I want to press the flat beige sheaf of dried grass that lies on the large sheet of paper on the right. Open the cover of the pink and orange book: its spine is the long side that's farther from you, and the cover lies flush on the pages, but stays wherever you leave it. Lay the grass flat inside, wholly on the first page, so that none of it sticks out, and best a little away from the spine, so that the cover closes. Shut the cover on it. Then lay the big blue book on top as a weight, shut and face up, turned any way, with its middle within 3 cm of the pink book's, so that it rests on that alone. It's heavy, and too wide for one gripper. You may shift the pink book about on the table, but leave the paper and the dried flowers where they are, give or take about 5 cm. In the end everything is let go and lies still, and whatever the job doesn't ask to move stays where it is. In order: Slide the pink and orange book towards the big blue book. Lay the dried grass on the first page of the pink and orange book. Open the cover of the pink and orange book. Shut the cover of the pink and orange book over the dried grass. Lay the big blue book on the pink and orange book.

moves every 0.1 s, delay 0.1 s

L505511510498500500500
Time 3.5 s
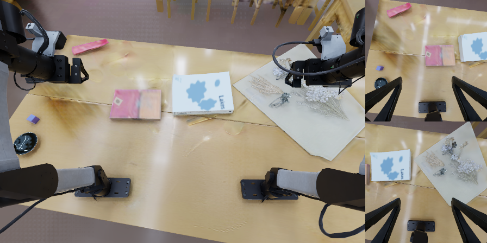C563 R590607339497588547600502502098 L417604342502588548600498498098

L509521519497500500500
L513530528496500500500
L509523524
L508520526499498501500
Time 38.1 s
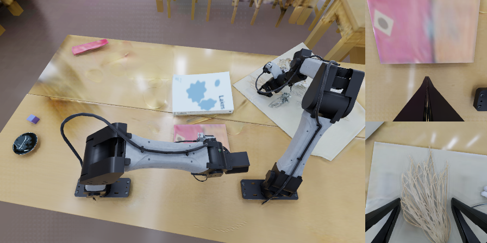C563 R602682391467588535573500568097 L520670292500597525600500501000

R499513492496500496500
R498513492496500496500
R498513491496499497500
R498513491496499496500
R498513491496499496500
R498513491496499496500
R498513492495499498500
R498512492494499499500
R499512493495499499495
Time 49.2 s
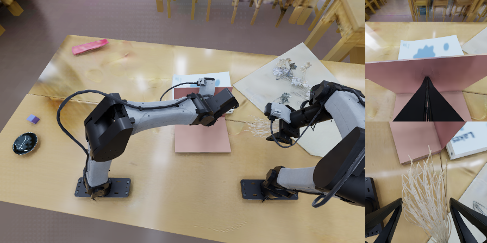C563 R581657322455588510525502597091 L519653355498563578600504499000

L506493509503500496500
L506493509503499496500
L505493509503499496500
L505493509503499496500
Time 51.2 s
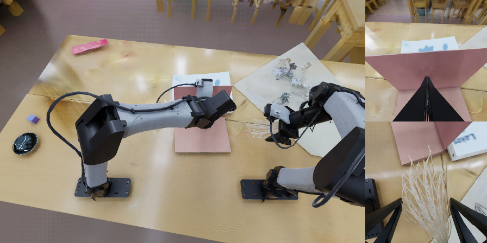C563 R579658321453588509524503597091 L516650351501562578600501497002

R468502504502497499500 L459492490489507481506
R477501507 L474493495491506483500
R477502508503501499500 L478498494490509483505
R474502508503501499500 L479500492489511482505
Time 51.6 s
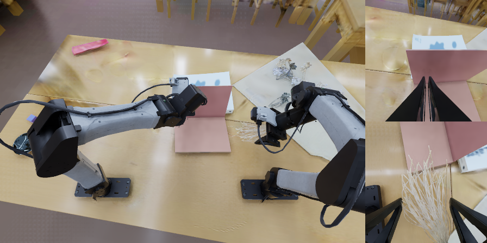C563 R569659319452588504516504599091 L500649349511568572599488497010

R477501507504500499500 L481501490490511485500
R476501509504500500500 L478497492491511483505
R473501510504500500500 L479497491490513481505
R476501509503500500500 L485500489491512484500
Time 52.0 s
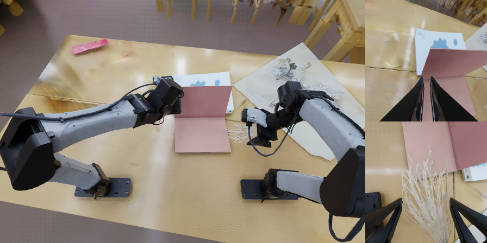C563 R561660318453588502513505599091 L490650349524573564596473494016

R473501509504500500500 L485499492490512482506
R470501510504500500500 L489500491490515480506
R463502508504498500500 L488504492488516478509
R462502510505499500500 L491504494487516477507
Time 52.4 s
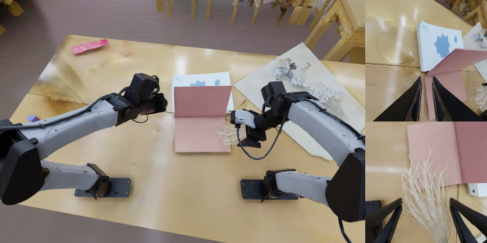C563 R551661317452588499507505600091 L479652350538575553591458494025

R462504511504500499500 L506502496488518475510
R462506512504500499500 L514505498487519475507
R462506513504501499500 L518508499486519475510
R461504515505501500500 L519504502487518474507
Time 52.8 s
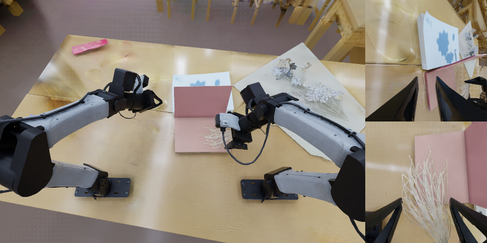C563 R539663315452588494500507600091 L474657352557573538580440495037

R463506518506501500500 L520496506490517473510
R464507521507501501500 L519493507491516472507
R469510525508503501500 L518494506491515473509
R474510527509503502500 L516495503492514476505
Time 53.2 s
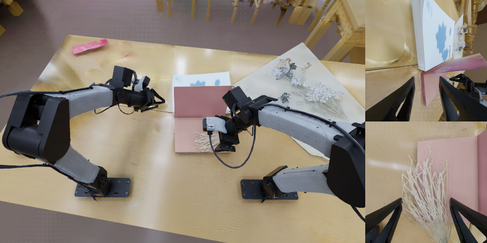C563 R530668314455588490496510599091 L476663356574564521565424499050

R478509527509504502500 L515494501493512479500
R484504524508503502500 L514493499495511482500
R487499520508503502500 L513494498496509484500
R490496517507502502500 L511495497497508486500
